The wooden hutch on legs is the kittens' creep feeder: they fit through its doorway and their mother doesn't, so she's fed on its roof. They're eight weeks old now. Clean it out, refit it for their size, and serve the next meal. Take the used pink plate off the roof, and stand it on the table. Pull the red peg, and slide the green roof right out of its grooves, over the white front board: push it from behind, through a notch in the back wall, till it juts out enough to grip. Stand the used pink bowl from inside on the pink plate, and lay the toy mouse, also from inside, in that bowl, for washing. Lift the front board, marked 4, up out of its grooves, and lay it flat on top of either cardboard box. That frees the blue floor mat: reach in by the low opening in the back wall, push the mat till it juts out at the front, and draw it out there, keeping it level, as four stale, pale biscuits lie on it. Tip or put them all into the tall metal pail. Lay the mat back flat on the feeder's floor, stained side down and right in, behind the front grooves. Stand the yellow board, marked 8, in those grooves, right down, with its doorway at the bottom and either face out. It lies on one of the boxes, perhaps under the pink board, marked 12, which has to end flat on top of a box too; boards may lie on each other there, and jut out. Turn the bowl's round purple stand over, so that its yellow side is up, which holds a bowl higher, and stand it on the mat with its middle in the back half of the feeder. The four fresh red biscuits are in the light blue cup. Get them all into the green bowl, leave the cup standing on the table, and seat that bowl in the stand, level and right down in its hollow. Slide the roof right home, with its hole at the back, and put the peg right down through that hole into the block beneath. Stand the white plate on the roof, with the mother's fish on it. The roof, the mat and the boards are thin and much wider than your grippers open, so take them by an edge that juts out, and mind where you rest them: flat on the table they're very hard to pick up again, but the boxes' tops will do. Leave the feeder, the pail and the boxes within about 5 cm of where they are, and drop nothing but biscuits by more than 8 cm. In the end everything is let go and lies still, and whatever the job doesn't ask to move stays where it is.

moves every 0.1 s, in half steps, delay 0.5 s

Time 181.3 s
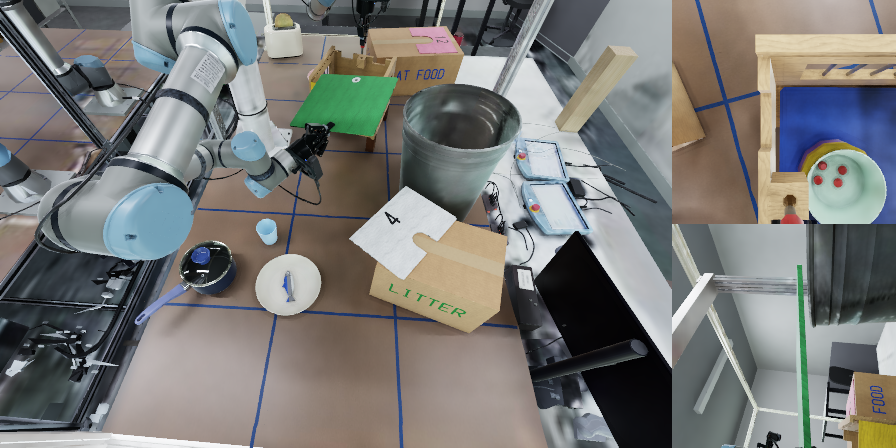C555 R496652453569484571517598506005 L531658603500600500466500406018

R493528539497500508495
R496516521
R499508508
R498506504
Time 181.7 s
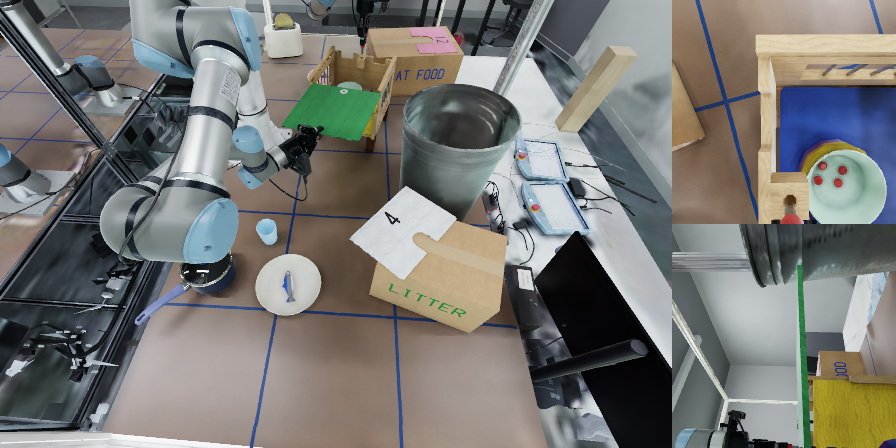C555 R488666467569494572506600502005 L531658603500600500466500406018

hold
hold
hold
hold
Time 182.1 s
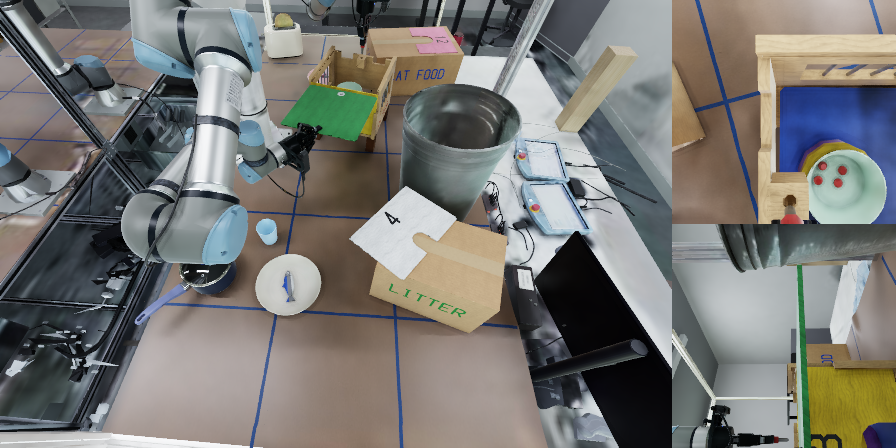C555 R487671475569500573501600500005 L531658603500600500466500406018

R494500499502502500495
R490496501506504497495
R488492503506506497495
R488492503506506497495
R493494509504506498495
R497496512
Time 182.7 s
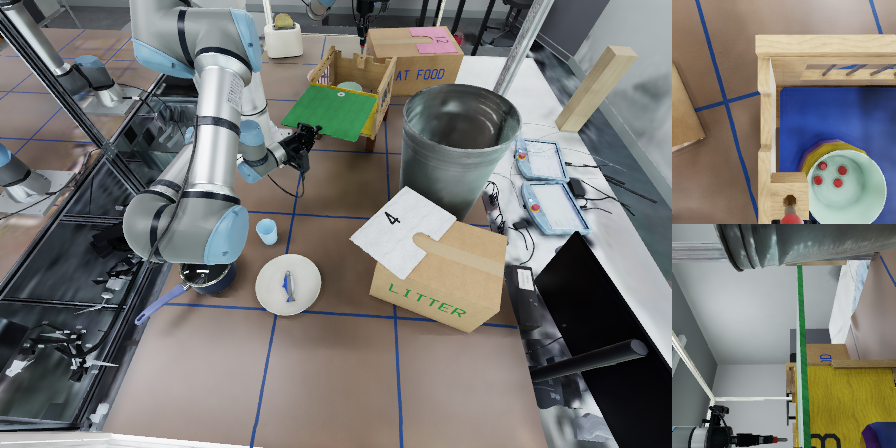C555 R486672475569500573500600500005 L531658603500600500466500406018

R502498518
R505498522
R507500523
R507500523
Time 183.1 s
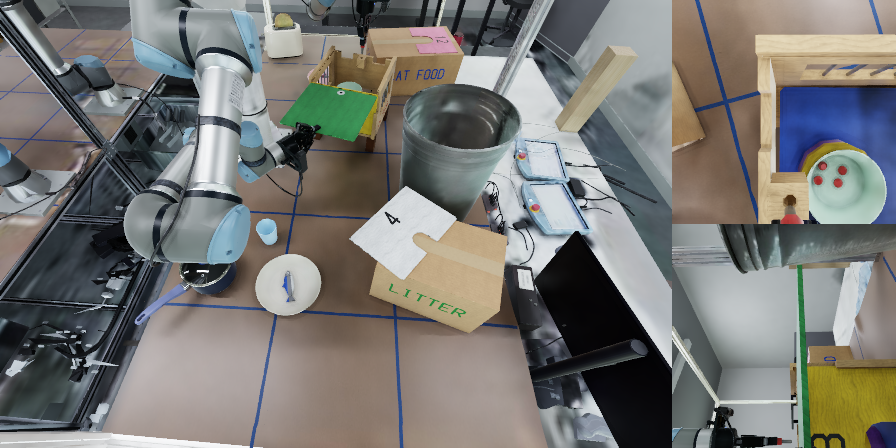C555 R485671476570498571501600502005 L531658603500600500466500406018

R504500520
R500500516
R502500518
R504500518502498500495
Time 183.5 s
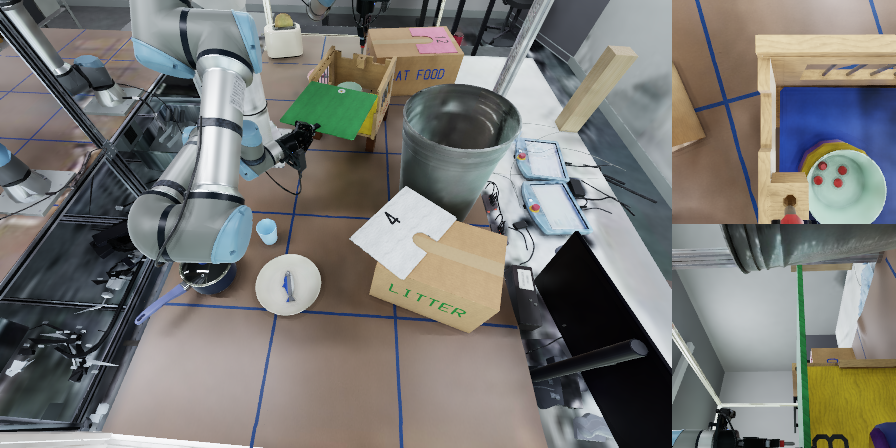C555 R485671478571497570502600503005 L531658603500600500466500406018

R509500521
R513500525500496500495
R520500530500494500495
R526500535500492500495
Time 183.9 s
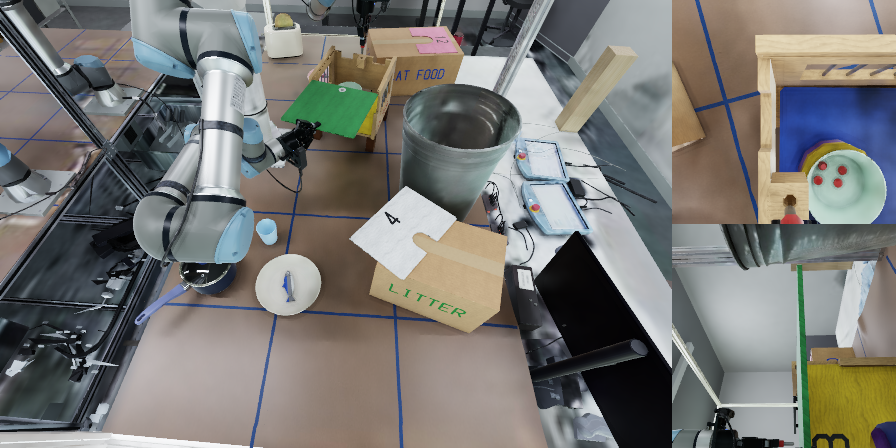C555 R485671480571497570502600503005 L531658603500600500466500406018

R531500541500492500495
R532500547500494500495
R534500564
R536500582
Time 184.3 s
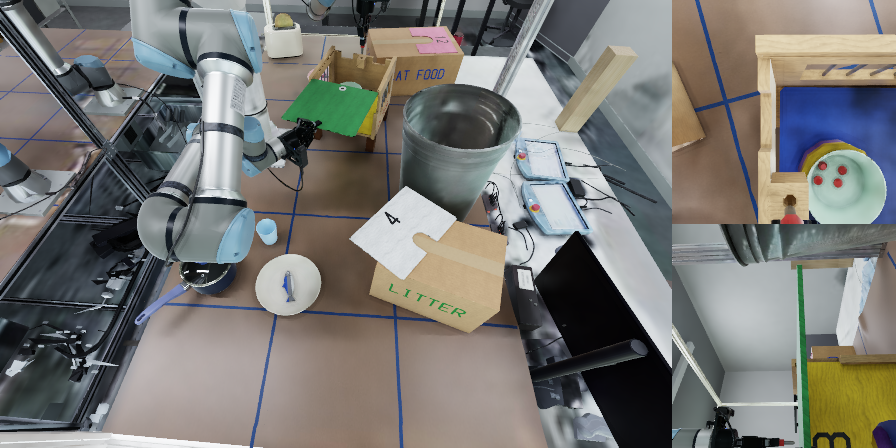C555 R486671483571497570502600503005 L531658603500600500466500406018

R540500600
R542500612498498500495
R544500618
R545498622
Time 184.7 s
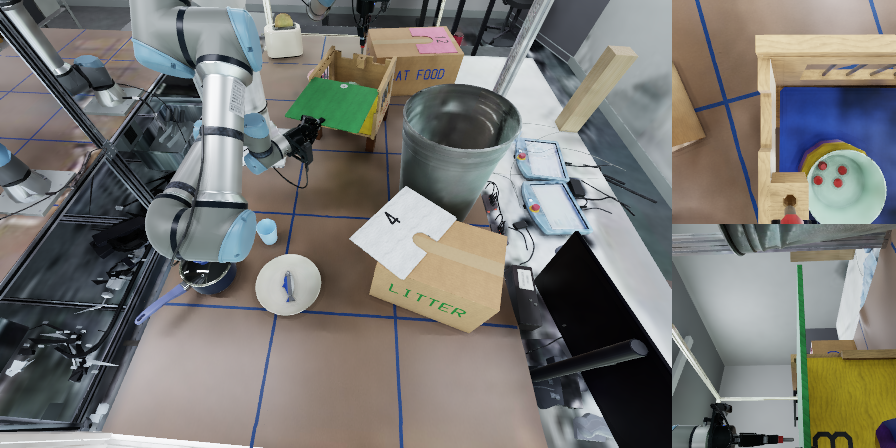C555 R489672486569497572501600503005 L531658603500600500466500406018

R545498622496498502495
R545498624
R545498624
R545498624
